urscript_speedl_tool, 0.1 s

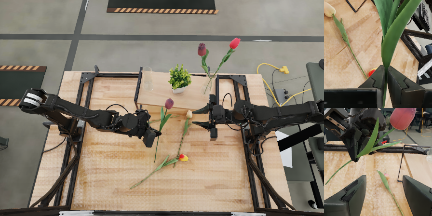R 146 774 315, -98 21 7, 6 -6 100, 39. L -5 829 262, 87 49 0, 38 -66 -65, 3. Camera 1014, 1 91 42, 100 -1 0

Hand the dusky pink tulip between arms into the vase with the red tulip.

speedl(in_tool([0.000, 0.000, 0.000, 0.00, 0.00, 0.00]), a=5) # right
rq_move(133) # right
speedl(in_tool([0.184, 0.024, 0.073, -0.33, 0.54, 1.43]), a=5) # left
rq_move(255) # left
